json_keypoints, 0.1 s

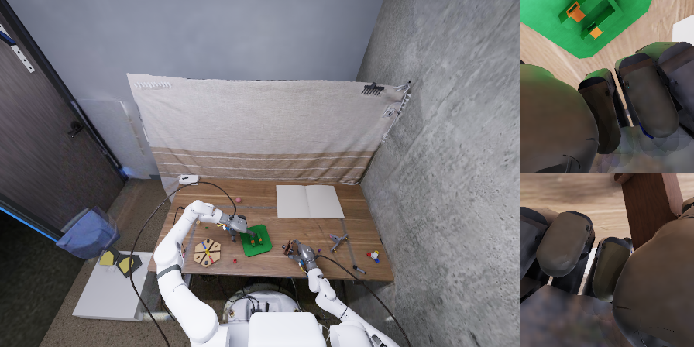R 466 -140 63, 37 61 -70, -86 51 -1, 60, tips -19 -132 239, -18 -199 239, 4 -138 136, 28 -137 128, 36 -151 114. L 504 151 166, 0 -1 -100, 33 -95 1, 95, tips -67 117 222, -70 226 219, -24 140 124, -1 144 121, 16 150 113. Camera -42 73 1317, 67 -2 -74, -2 -100 1
{"right": {"points": [421.9, -213.3, 147.6, 500.5, -160.4, 63.9, 432.0, -120.0, 62.9], "thumb": [-19.0, -131.8, 239.1], "index": [-17.9, -198.7, 239.1], "middle": [3.7, -138.3, 136.0], "ring": [28.3, -136.8, 127.8], "little": [36.3, -150.9, 114.0]}, "left": {"points": [503.7, 152.4, 286.4, 522.5, 96.4, 167.1, 484.9, 205.0, 165.7], "thumb": [-67.5, 117.3, 221.6], "index": [-70.0, 226.5, 219.3], "middle": [-24.2, 140.2, 124.4], "ring": [-0.8, 144.2, 121.4], "little": [16.0, 150.4, 113.2]}}

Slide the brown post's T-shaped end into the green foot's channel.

{"right": {"points": [425.1, -209.9, 143.8, 504.9, -157.7, 60.2, 434.5, -115.9, 59.2], "thumb": [-18.9, -132.1, 239.0], "index": [-17.7, -198.3, 239.1]}, "left": {"points": [503.7, 152.5, 286.4, 522.5, 96.5, 167.1, 484.9, 205.2, 165.7]}}
